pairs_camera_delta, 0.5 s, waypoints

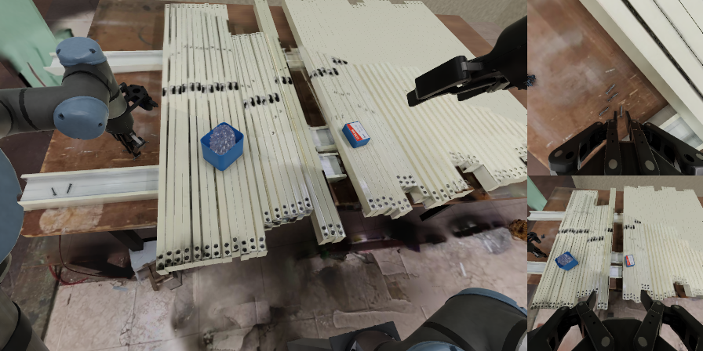R 263 -120 391, -17 8 98, 97 -14 18, 87. L -381 -73 741, -11 52 85, 83 51 -21, 19. Camera 657, 10 -53 -84

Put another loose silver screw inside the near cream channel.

L: position x=+4 y=+5 z=+17 rotation rx=-0.9 ry=+1.4 rz=+1.3 grip=+1
